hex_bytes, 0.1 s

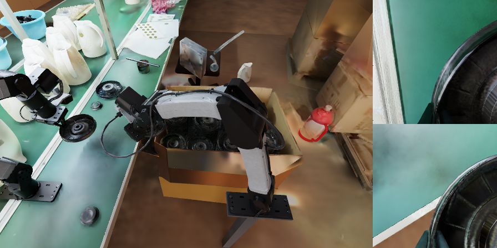R -191 571 451, -42 85 31, 60 0 80, 4. L -488 568 490, 2 98 19, 99 1 -17, 2. Camera 672, 0 76 65, 100 0 0

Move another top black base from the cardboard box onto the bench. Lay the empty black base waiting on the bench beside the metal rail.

82D7488098237EE7BDFFF80A7C381F8027FF7F5FFF
